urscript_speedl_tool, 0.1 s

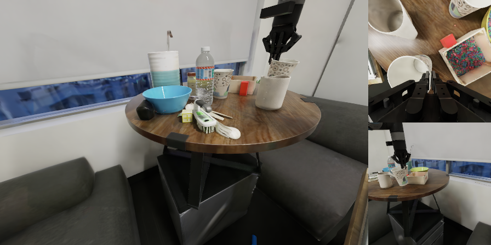R 355 34 563, -3 100 3, -45 -4 89, 5. Camera 178, -2 47 88, 100 5 0

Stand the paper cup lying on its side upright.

speedl(in_tool([0.003, 0.017, 0.009, 0.11, 0.01, 0.01]), a=5)
rq_move(255)
